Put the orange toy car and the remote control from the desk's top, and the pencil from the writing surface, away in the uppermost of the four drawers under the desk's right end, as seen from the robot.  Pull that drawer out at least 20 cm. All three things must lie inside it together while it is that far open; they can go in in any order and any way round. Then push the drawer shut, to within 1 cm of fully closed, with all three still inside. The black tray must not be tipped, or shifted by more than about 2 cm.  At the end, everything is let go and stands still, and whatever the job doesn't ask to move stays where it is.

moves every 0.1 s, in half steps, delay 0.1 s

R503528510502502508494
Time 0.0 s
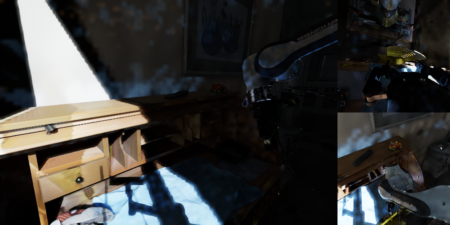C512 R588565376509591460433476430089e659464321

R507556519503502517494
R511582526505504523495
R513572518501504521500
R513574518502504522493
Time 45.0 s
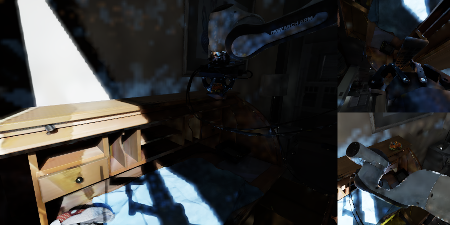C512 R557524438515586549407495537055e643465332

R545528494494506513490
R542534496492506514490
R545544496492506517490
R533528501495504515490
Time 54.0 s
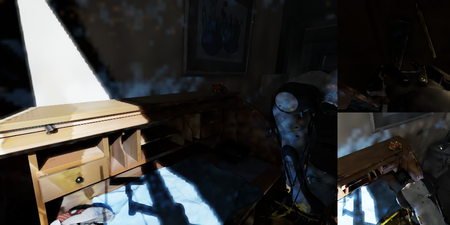C512 R659671416530594515440507579068e614513386

R500498496
R500498496
R501500497
R501500497
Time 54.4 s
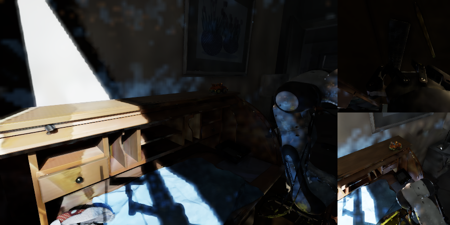C512 R659671416529594515440507579068e614512385

hold
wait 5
R492470498
R486440492
R478410487502500503500
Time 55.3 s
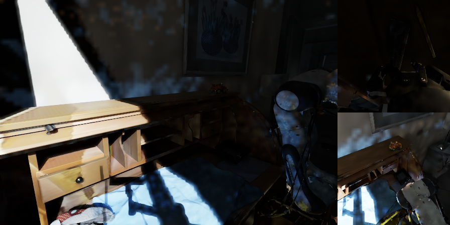C512 R659670416529595515440506579068e615510385

R471390480501500506500
R459372471501502513500
R450360465501504518500
R436354471502506527500
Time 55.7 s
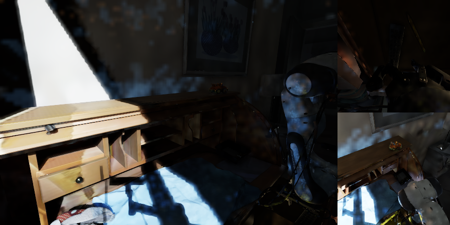C512 R655654414525595516440502580068e620494374

R420350476502508534500
R407358501503512540500
R400364524503514543500
R403374552501514539506
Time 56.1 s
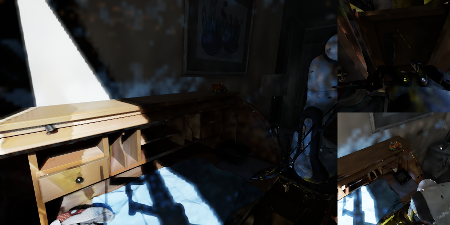C512 R646637414513598517443493582068e632477360

R411382573499512533506
R421388593499512529508
R426394606498514524500
R429398611496514521514
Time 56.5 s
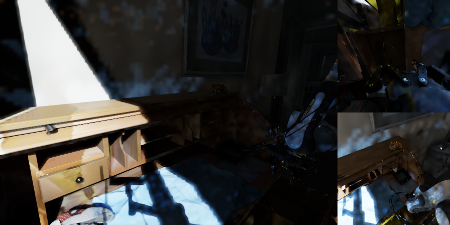C512 R633620423497599517449484585076e648468346

R432402614494512518512
R437404616494512518510
R440404616493512516500
R446402615493512516500
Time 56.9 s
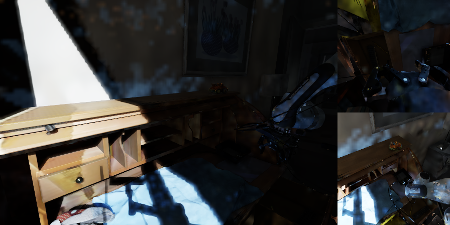C512 R625604439488598515456481588089e652466342

R448398614493512516500
R451396612494510518500
R454396610494510518500
R458396608493510519500
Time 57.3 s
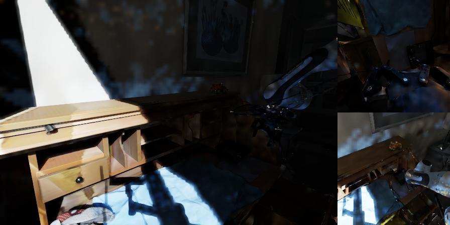C512 R620586453480597514461479590089e652466342

R461396606493510519500
R465396603492510521500
R466396602492510521500
R468394601493510523500
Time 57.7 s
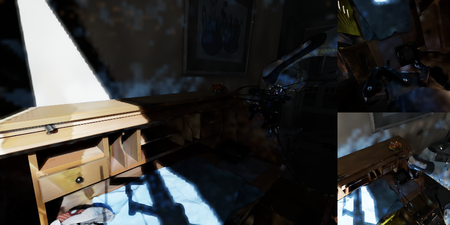C512 R619564467467594513469476592089e652467344

R466394602494510525500
R461394601492508526500
R457396603492508526500
R447400609492506526500
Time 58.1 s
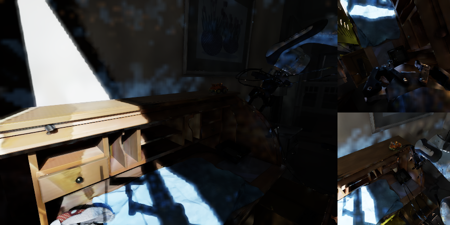C512 R619545476456589514476474593089e651468348

R437404616492506526500
R421416621492506526500
R407426627490506525500
R387442630489506523500e445604655
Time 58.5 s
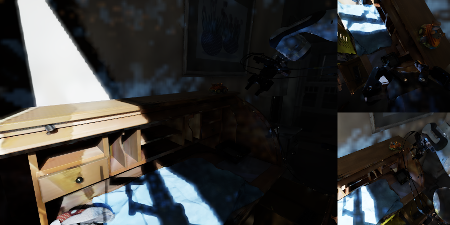C512 R616524487443580515483471594089e648472357

R400478605488504514500e453592630
R390490604488502514500
R394504588488500512500
R399510576490500511500
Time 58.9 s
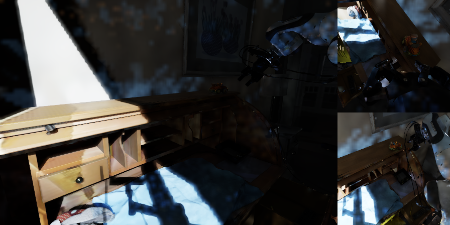C512 R608513499434574515488470595089e645480370

R408520561491500508500
R415524549491500508500
R422526541490500506500
R426526536490500506500
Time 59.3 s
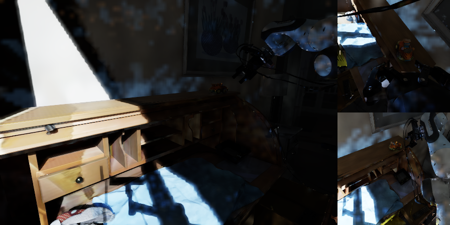C512 R602510505431571515489470595089e644487378

R428528532490500506500
R429530529489500509500
R428532528489500509500
R431534526489500509500
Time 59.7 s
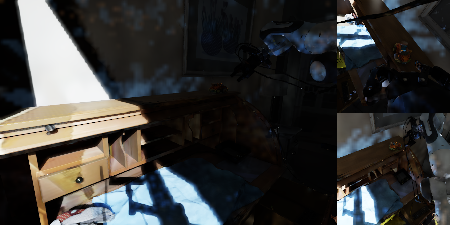C512 R599508508430570515490470595089e645490382

R435538521490500506500
R438540517489500505500
R441540515489500505500
R442538512489500505500
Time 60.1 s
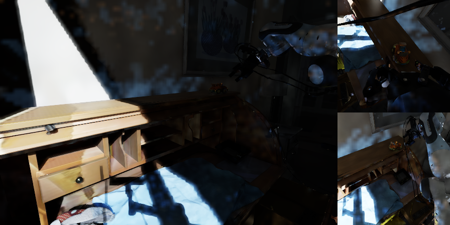C512 R598507509429569515491470595089e645492384

R443538511491500505500
R443540511490500506500
R451540511492500502500
R463536513494500501500
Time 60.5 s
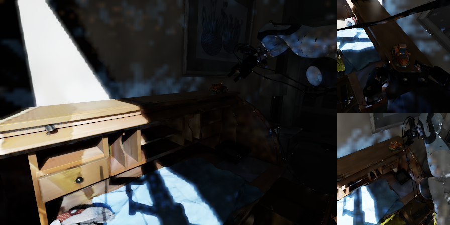C512 R594508509428568513491472596089e645494385

R478526511
R493512507
hold
R505492501
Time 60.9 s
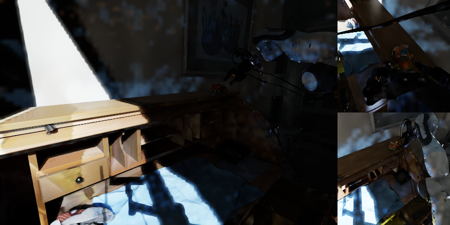C512 R590513511428568511490475596089e643497388

R507492500
R507496500
R506498499
R503498498
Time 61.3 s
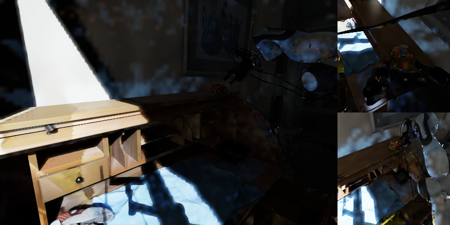C512 R590512511428568511491474596089e644498388

hold
hold
hold
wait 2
R501502497
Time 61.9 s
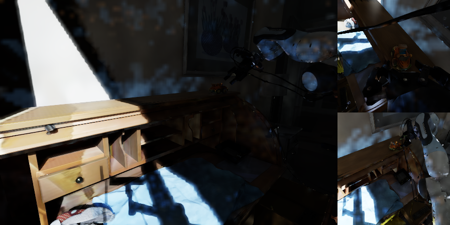C512 R591512511428568512491474596089e644497388

R499504498
R499504498
R497502499
hold
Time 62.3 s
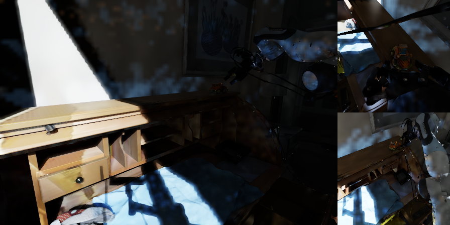C512 R591512511428568512492475596089e644497387

hold
hold
hold
hold
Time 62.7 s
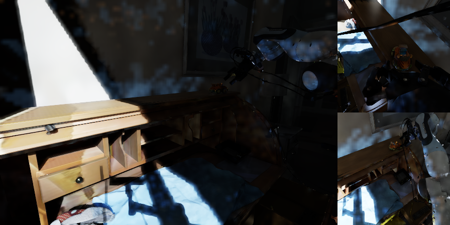C512 R590512511428568512491474596089e643497387

hold
hold
R487508501508496486500
R473516505517492473500
R459526506521490466500
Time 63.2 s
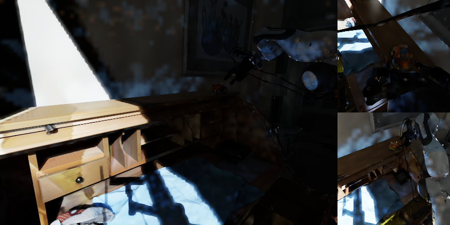C512 R590513511430570512489472595089e642497387

R450530510522490463500
R455534511516494472500
R469536514510496482500
R484538517505498490500
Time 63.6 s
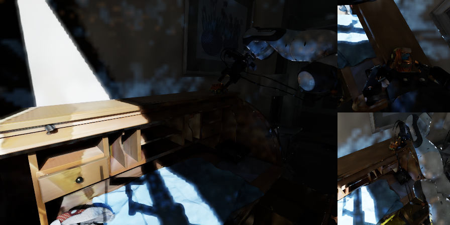C512 R581516511439578516481466592089e637497386

R494540518502500492500
R496538516500500493500
R492534514501500495500
R488530512
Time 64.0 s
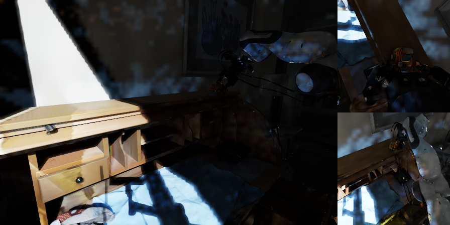C512 R580520512440578516480466592089e635497386

R490524511
R489522509
R492524510
R495522510
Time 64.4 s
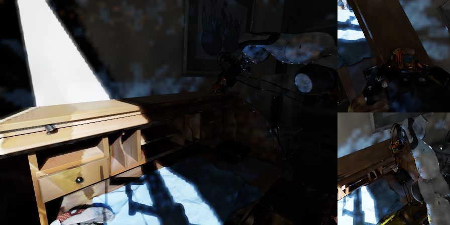C512 R579522512440578516480465592089e634498386

R496520509
R496516509
R498514508
R498512508
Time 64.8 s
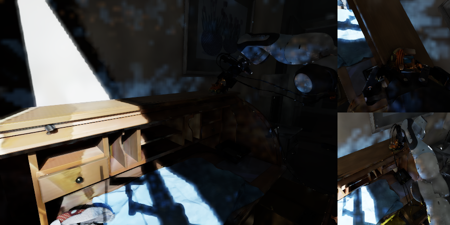C512 R578523513440578516480465592089e634498386

R498512508
R498512508
R498508508
R499502505
R500498504
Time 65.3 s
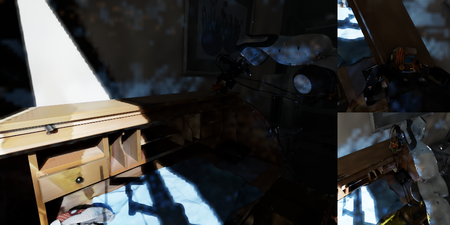C512 R578525513441579516479466592089e634498386

R502496503
R501496502
hold
hold
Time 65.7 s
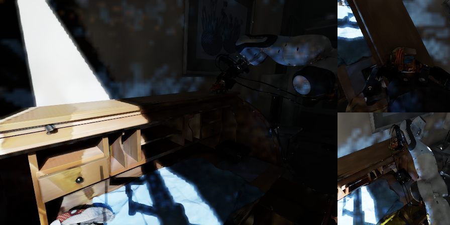C512 R578524514442579517479465591089e633499386

hold
hold
hold
R501500497497500499460
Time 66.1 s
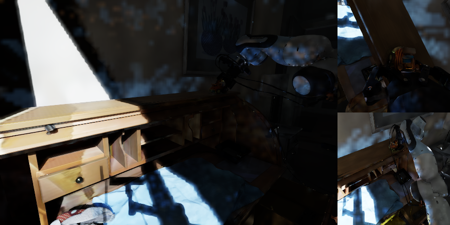C512 R578525514442580517479465591089e634499387

R498498497497500499460
R498500497497500499460
R500500496497500499460
R500500496498498501460
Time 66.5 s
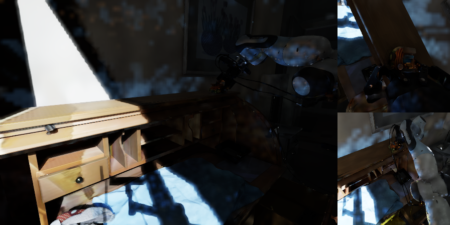C512 R578524514442580517479465591082e634500387

R501500497498498501460
hold
hold
hold
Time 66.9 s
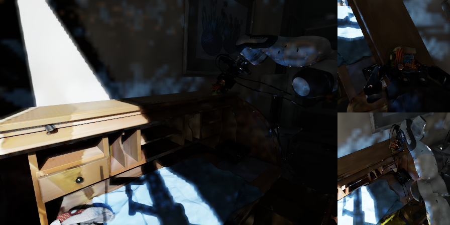C512 R579524514442580516479466592082e634500388

R496500498
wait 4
R521476478499502503490
R542450458500504507490
R561444435501504509490
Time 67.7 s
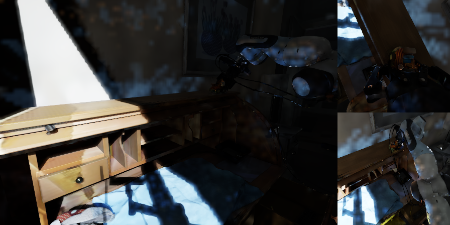C512 R579524513442580516479466592082e634499387

R571442417502504511490
R573450404502504511490
R556470415502502511490
R551492410502502511490
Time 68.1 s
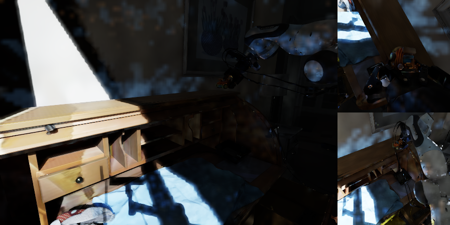C512 R588516506440578517483466593082e636488377

R551510408502504511490
R557520402502504511490
R547516413502504511490
R544528410502504511490
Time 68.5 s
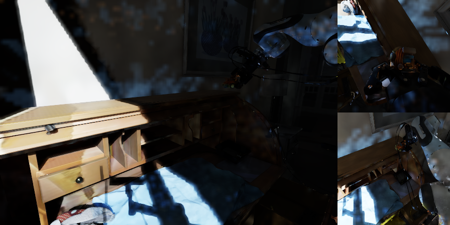C512 R595516497438576518486467593082e640478366

R541542410503504510490
R541556405505506509490
R532548417504504507490
R527554421504504507490
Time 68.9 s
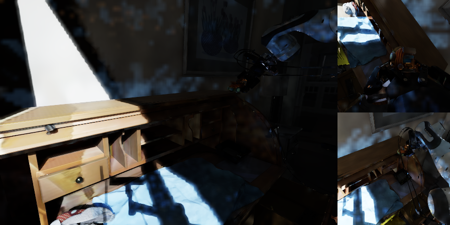C512 R600522488436574519490467594082e645471355

R523560423506504506490
R524572424505506504490
R519560435507504503490
R516562434505504501490
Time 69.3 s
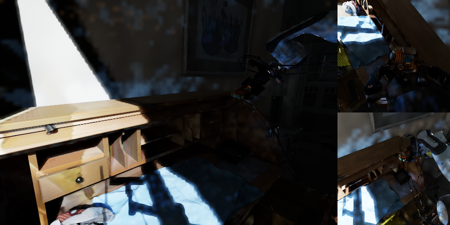C512 R603532481435573521494468594082e650468348

R513566436505504501490
R513574433507506500490
R512560443507504500490
R511562442507506500490
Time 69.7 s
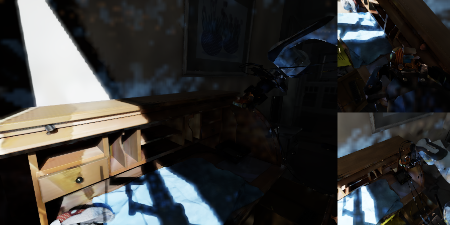C512 R604543474436574522496468595082e653467343

R511562442508506502490
R512570439507508503490
R512556446507506503490
R513558445507506503490
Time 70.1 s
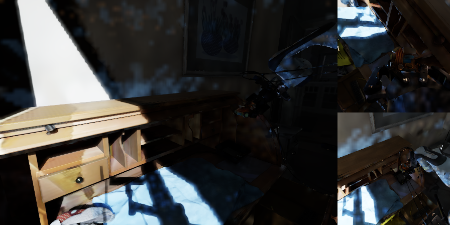C512 R605554468438575524498468595082e655466341

R513558445508508502490
R515566440507508500490
R513554445507506500490
R514556442507508500490
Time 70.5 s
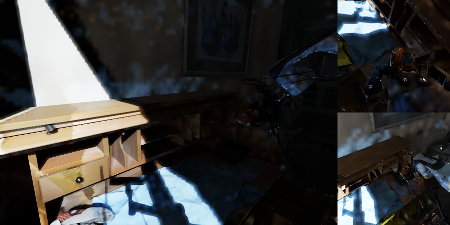C512 R607565463440576526501468595082e656466339

R518556442507508500490
R522564435506510499490
R520550444506508499490
R522550440506508499490
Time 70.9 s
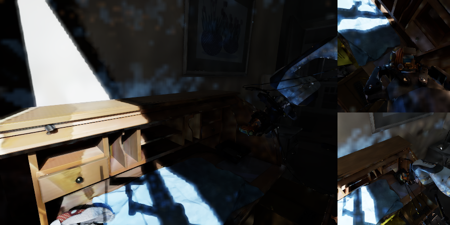C512 R609575456442577529504468595082e656465338

R524552436505508497490
R528558431505510497490
R525546438505508497490
R529546436504508495490
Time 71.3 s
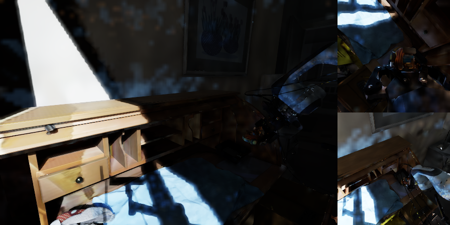C512 R612586449445578531508469595082e656465338

R531546432503508493490
R534552425503510493490
R530542435503508493490
R533542431502508492490
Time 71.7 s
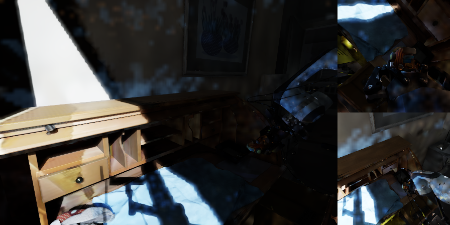C512 R615594442449580532511469595082e656465337

R538542428502510492490
R541548421499510491490
R537538430500508493490
R541538428498508489490
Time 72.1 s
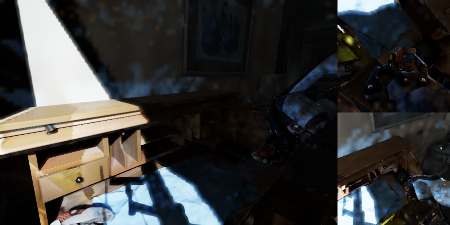C512 R619602434453582533515471594082e656465337

R542540427499510487490
R547546420496512486490
R539538429497508488490
R545542428496508486490
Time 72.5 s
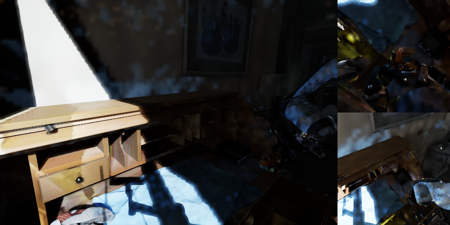C512 R624609424459585533520473594082e655465338

R550548428495510484490
R555556422493512481490
R548550433493508481490
R549558438492510479490
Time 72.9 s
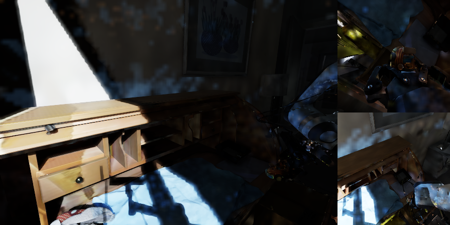C512 R628615417464587533524475594082e653465339

R549568442492512479490
R554578439491514477490
R550566451492510479490
R542574472493508481490
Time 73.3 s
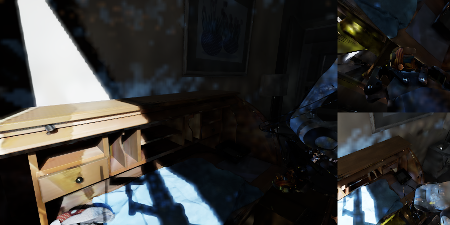C512 R634625408473591531530477592082e646468345

R531584490496510486490
R528596499498510485490
R529584498498508485490
R527586509499506487490
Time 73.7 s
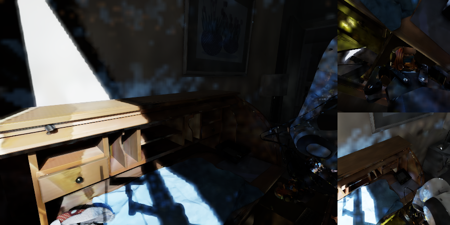C512 R635634408477592532535477591082e637472353

R520588521501506490490
R514590531503506493490
R517576525503504493490e437568562
R514576527504504495490e445572559
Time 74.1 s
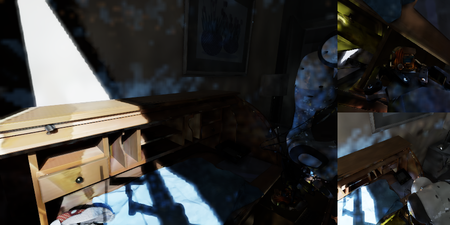C512 R634647412478591534539476589082e624483364

R511578533505504497490
R509578541507504500490
R515564533506502499490
R516558530504502500490
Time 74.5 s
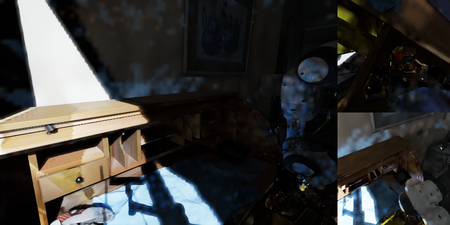C512 R631658418475589538542475587082e617493372

R517550527504502500490
R514542527505502501490
R514536522505502501490
R515530517
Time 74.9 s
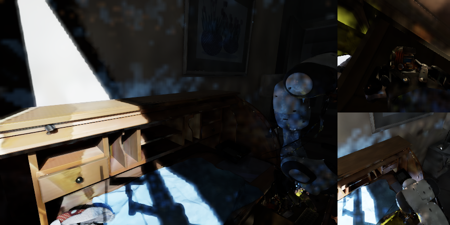C512 R630665423472587540543474586082e614501377

R519518507
R519514507502502496490
R518510506503504498490
R518508506
